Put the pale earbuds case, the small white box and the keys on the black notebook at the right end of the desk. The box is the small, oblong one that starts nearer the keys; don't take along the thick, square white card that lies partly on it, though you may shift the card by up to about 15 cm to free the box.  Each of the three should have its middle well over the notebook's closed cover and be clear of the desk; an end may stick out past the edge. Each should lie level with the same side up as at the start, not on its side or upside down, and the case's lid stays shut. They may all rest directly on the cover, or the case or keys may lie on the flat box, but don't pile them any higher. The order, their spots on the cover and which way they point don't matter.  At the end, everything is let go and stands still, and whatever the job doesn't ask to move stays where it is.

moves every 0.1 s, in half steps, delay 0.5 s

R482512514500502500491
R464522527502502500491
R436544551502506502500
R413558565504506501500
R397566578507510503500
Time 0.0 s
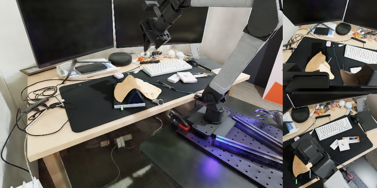C530 R508547436448569550570502571074

R390562586509512506500
R388552588512514508500
R391546590512514510500
R403538579512512510500
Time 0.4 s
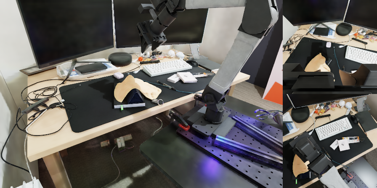C530 R503551440448569550570501571066

R415536569510512508500
R436530551507510507500
R450524538505508505500
R470516522505506503500
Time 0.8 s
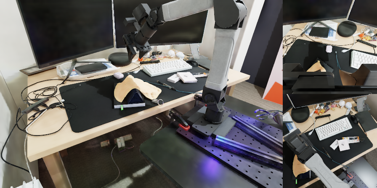C530 R487564451451570552573499569066

R482510512
R491510504
R492512501
R492514501
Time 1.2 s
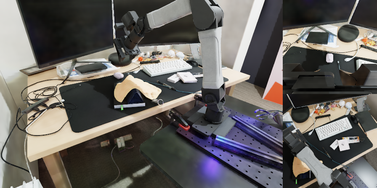C530 R475570461451566557575499566066

R494514501
R494514499
R498510498
R498504500
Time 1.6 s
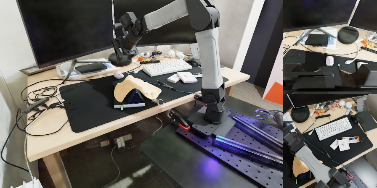C530 R473570464451564559576498565066

hold
hold
hold
hold
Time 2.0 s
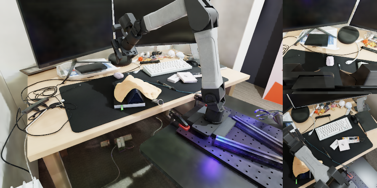C530 R472572464451564559576498564066

hold
R489520516
R476536533
R461556550
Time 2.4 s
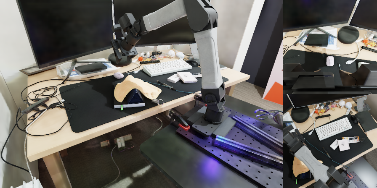C530 R472572464452564559577498564066

R456568559
R466564549
R479554541
R495546525
R497542519
R500544512
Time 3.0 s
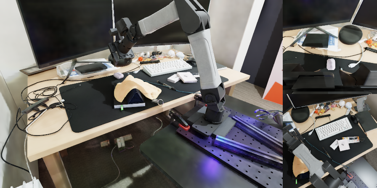C530 R467578468452565559577498564066

R507556505
R512560500
R514554499
R514536499
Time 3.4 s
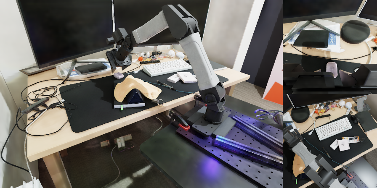C530 R463589473453566559577498564066

R512522500
R514520499
R516524497495498497500
R517524495495496495500
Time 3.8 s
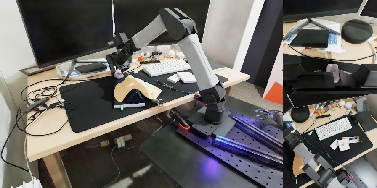C530 R462594474452564560577498563066

R517522495495498495500
R513520493495498495500
R507510495
R502504498
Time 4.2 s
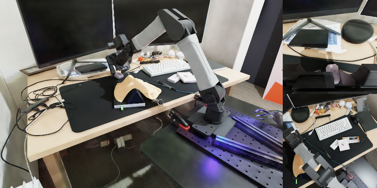C530 R461595474451562561577499563066

hold
hold
hold
hold
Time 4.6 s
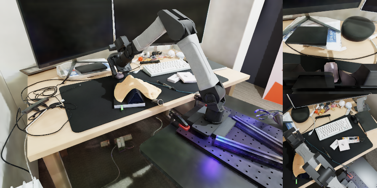C530 R463598474451564560577499564066

hold
hold
hold
R498496502
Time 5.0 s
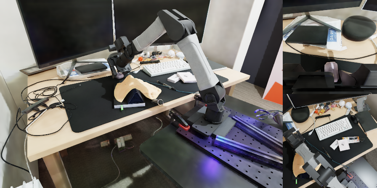C530 R463598474451565559577499564066

R498496502
R498496502
R498494502500500502460
R498494500500500502460
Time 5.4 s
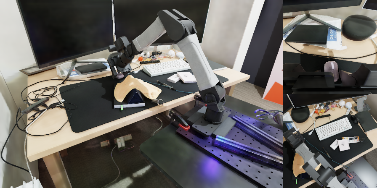C530 R464598473452565559577499564066

R498494502500500502460
R500494502502500502460
R500494502502500502460
R498494502500500502460
R500470502
R500444502
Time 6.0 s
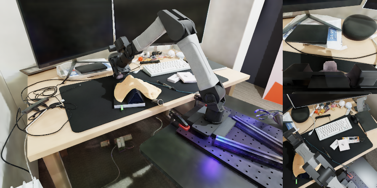C530 R464598473452565558576499565045

R513412502
R521382504
R545380512505500505490
R564388525507498507490
R564418525507498507490
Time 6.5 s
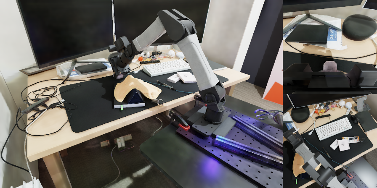C530 R464598473452566558576499565045

R562456515
R536486497
R512494486500494498490
R497486484502494502490
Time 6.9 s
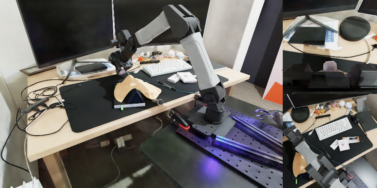C530 R468589474453567557577499564045

R492480487503494504490
R492478487503496504490
R492476489505496503490
R492476489505496503490
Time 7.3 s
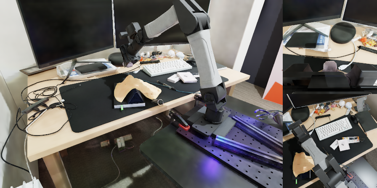C530 R479583480454566559578499562045

R493478493
R493484497
R496494501
hold
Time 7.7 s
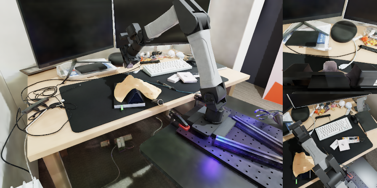C530 R479584479454567558578499563045

hold
hold
R524502510500506500490
R548502515500510500490
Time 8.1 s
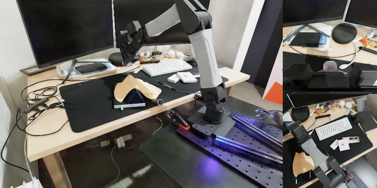C530 R478581478452565559577499564045

R591500530500520500490
R625492546502528502490
R652484563505534503490
R661482565505536503490
R660484563505534503490
R657488558504534501490
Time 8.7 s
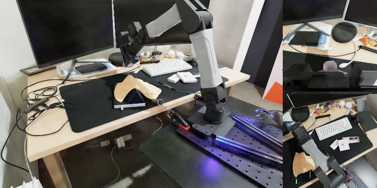C530 R481582477453566558577499564045

R657492554504532501490
R656494552502532500490
R658494552502530502490
R658494552502530502490
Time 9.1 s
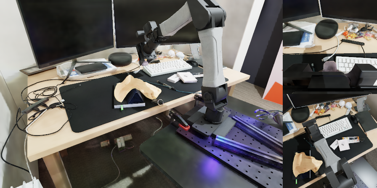C530 R505581485464566566587499548045

R658494552502530502490
R657494554502530500490
R655492558502530500490
R656498562502530500490
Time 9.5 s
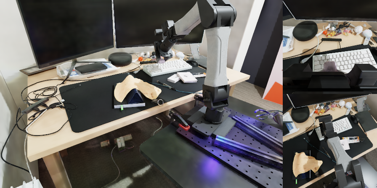C530 R531581494477565572595499531045

R659512556496532501490
R660524547492532501490
R659526545490532502490
R659526543490532502490
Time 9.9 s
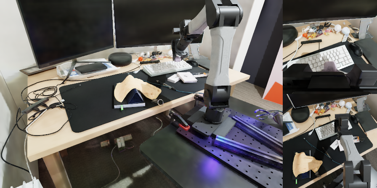C530 R558579501491564576599499512045

R661524543490532502490
R662526541491532504490
R655530534491532504490
R646536528489532504490
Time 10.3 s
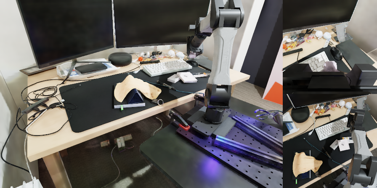C530 R584577511505561579600499494045

R618550521487528507490
R595562517485526507490
R563586509485518509490
R542602506485514509490
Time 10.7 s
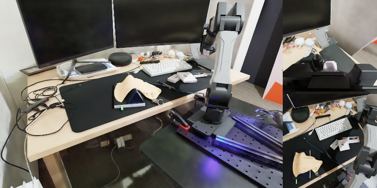C530 R609575521519559578597499478045

R526604499485510509490
R523594502489508506490
R520568498493508505490
R520546500496508503490
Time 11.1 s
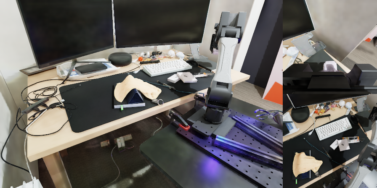C530 R628576528528558576594498467045

R521534502500508502490
R523536502500508502490
R520544498498508502490
R520552496496508503490
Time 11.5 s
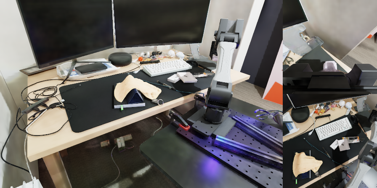C530 R630588529527563572594499466045

R517554493494508503490
R517556491494508503490
R516556489493508503490
R516552489493508505490
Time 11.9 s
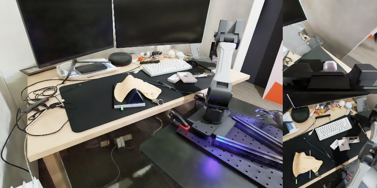C530 R630589529528563573594499466045

R517544491494508503516
R517544491494508503516
R517540491494508503515
R513532492494506503500
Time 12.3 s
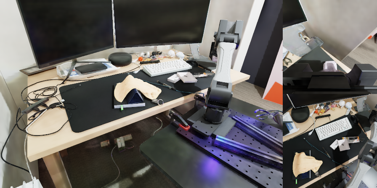C530 R630590530528562574594499466045

R507518493496504503500
R502504498
hold
hold
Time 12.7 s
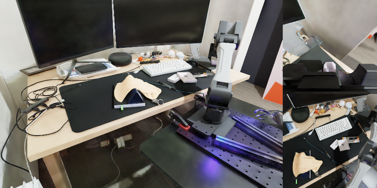C530 R631592530529562573593499464060

R500462498
R500426500502500500500
R501392504507500497500
R501370506513500493500
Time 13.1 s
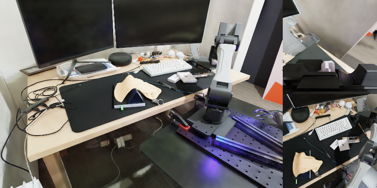C530 R633596529530564571593499462060

R469390475509502496500
R435400447506504497500
R398410422506506497507
R374410426513508495507
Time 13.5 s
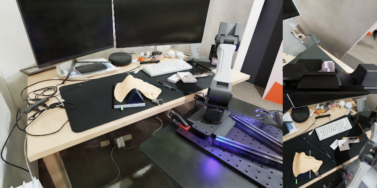C530 R633592529530564571592499462060

R354422428519508494500
R354434428519510494500
R361444422519514494500
R371450420519518494500
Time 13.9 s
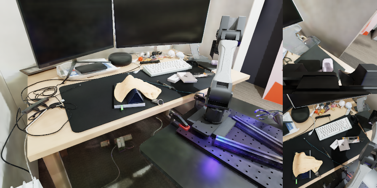C530 R630585522532566568591498459061

R372454414519520494500
R371458410518520497500
R371462408516520497500
R372468404514522499500
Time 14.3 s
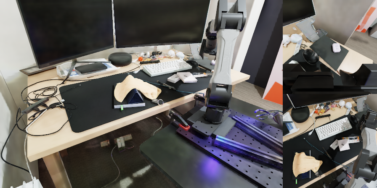C530 R606581506534566566590497457067

R376482395510522500500
R379496384506524499500
R391508384504524499500
R399514387502524500500
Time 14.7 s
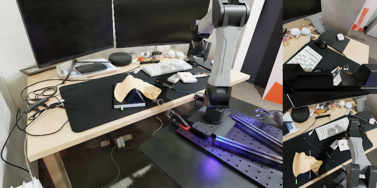C530 R583579491540564566587495452067

R420516397502524500500
R431516405502524498500
R447516423502520498500
R451512436504518499500
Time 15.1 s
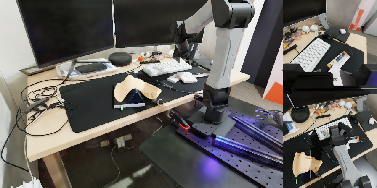C530 R560577476544561566585497447067

R462502452504514501500
R469496463506512501500
R482490479506508501500
R492488487504506501500
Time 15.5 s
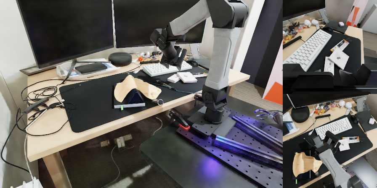C530 R543582461549561563581496441067

R497486494
R496486499
R494486501
R492488501
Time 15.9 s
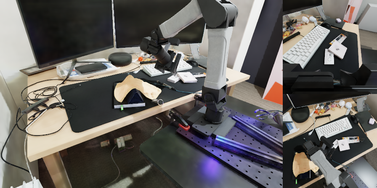C530 R537585454553560560577495437067

R492488501
R494492499
R496496499
hold
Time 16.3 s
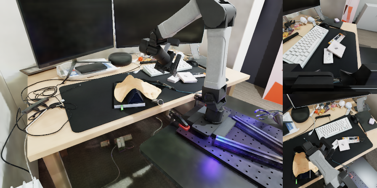C530 R537584453555560559575496434067

hold
hold
R514508518500498500500
R529518537500496500500
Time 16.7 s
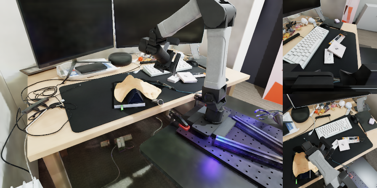C530 R536583453554559560576496435067

R543532557500492500500
R555542567500490500500
R540546560500490502500
R517546550501488506500
R499546537501488506500
R496554521499490504500
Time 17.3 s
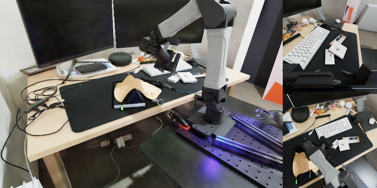C530 R538585456554559560576496435067

R498554509496492503500
R501546504494496503500
R502534502494496503500
R502526502494498503500
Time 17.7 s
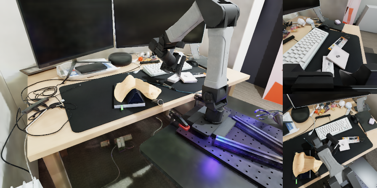C530 R546590464554557561576497436067

R504522499494498503500
R506522497494498501500
R507522497494498501500
R507524495494498501500
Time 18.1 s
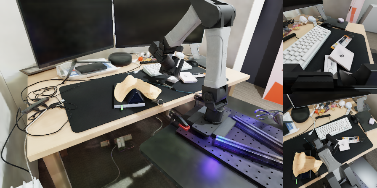C530 R545595466552557563578497438067

R507522495494498501500
R503514495
R500506498
hold
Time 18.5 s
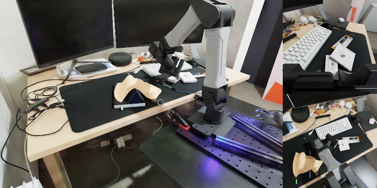C530 R544595466552557564579498438067

hold
hold
hold
hold
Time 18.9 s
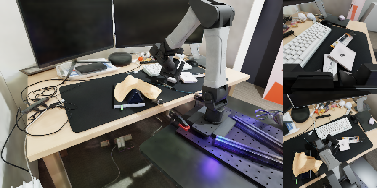C530 R546598465551559563579497439067

R500496500500500500460
R500496500500500500460
R500496500500500500460
R500496500500502500460
R500496500500502500460
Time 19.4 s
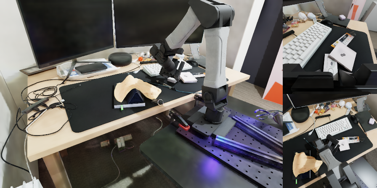C530 R545598466550559563579497439067

R500496500500500500460
R486492501
R469488500
R451484501
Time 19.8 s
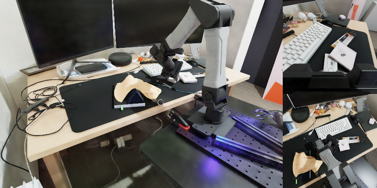C530 R545598466550559563579497439045

R436486504
R437476502
R449466499
R474436503503506495490
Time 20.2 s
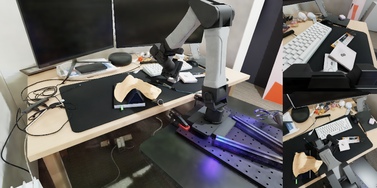C530 R545598465551560562579496439045

R489412508503506495490
R521422527503506493490
R545438542503504493490
R555458545503504495490
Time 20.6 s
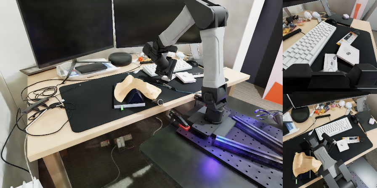C530 R535595466548561563580497441045

R551468543
R518472533506496499490
R495472525509494502490
R483474519509494504490
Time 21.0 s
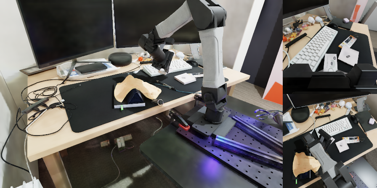C530 R532586469549561562580498440045

R485474515509496506490
R485474515509496506490
R485474515509496506490
R486476515509498506490
